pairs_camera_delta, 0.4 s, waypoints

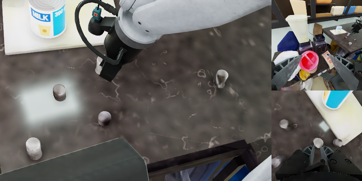R -56 -48 839, -35 36 87, 36 -80 48, 13. L -517 161 401, -6 -36 93, 99 9 10, 83. Camera 692, 13 -55 -82

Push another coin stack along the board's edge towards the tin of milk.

R: position x=-26 y=-9 z=+2 rotation rx=+0.4 ry=-0.4 rz=-0.6 grip=-1
